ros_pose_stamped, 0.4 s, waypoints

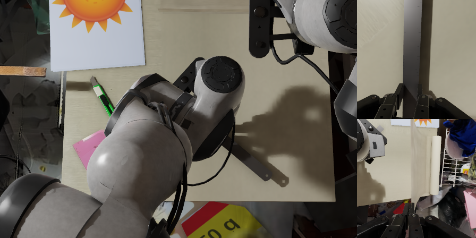R 304 -192 437, 36 -20 -91, 80 -43 41, 3. L 268 -41 43, -3 1 -100, 36 -93 -2, 25. Camera 55 153 1309, 20 -11 -97, -47 -88 0
right_pose: {position: {x: 0.3041, y: -0.1919, z: 0.4372}, orientation: {x: 0.838, y: 0.503, z: 0.105, w: 0.184}}
right_gripper: {position: 0.0034}
left_pose: {position: {x: 0.2676, y: -0.0410, z: 0.0431}, orientation: {x: -0.983, y: -0.182, z: 0.013, w: 0.008}}
left_gripper: {position: 0.0253}

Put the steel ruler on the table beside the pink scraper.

right_pose: {position: {x: 0.3061, y: -0.1899, z: 0.4372}, orientation: {x: 0.837, y: 0.503, z: 0.112, w: 0.183}}
right_gripper: {position: 0.0000}
left_pose: {position: {x: 0.2934, y: 0.0472, z: 0.0482}, orientation: {x: -0.996, y: 0.084, z: 0.001, w: 0.000}}
left_gripper: {position: 0.0000}
